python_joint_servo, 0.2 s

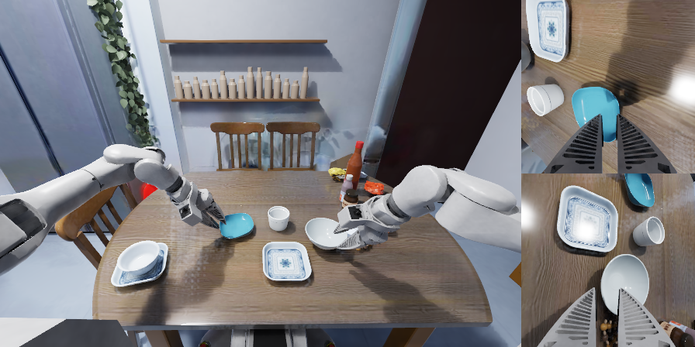R joints -80 -69 -14 -136 -15 -40 64, 244 -223 104, 46 22 -86, 88 6 48, 37. L joints 35 50 47 -75 42 -56 -49, 358 176 66, 30 -42 -86, -18 86 -48, 23. Base. Camera -243 24 592, 88 0 -47, 0 -100 0
right.servo_j([-1.390, -1.207, -0.244, -2.379, -0.270, -0.691, 1.123])
right.gripper.move(0.037)
left.servo_j([0.615, 0.864, 0.817, -1.308, 0.740, -0.982, -0.851])
left.gripper.move(0.023)
base.move(0.000, 0.000, 0.000)

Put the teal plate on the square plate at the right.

right.servo_j([-1.390, -1.202, -0.249, -2.380, -0.270, -0.694, 1.123])
right.gripper.move(0.038)
left.servo_j([0.601, 0.856, 0.820, -1.272, 0.753, -0.989, -0.839])
left.gripper.move(0.024)
